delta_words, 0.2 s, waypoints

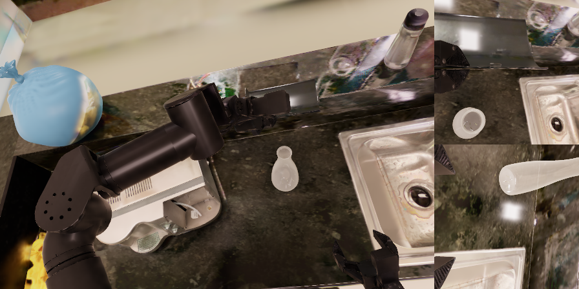R 199 927 131, -16 59 79, 98 -3 22, 103. L -1 715 424, 41 84 36, 3 38 -92, 3. Camera 1048, -19 88 44, 98 22 0

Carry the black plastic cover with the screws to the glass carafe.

L left 9 down 27 away 51 tipaway 5 ccw 2 tipleft 3 close 3
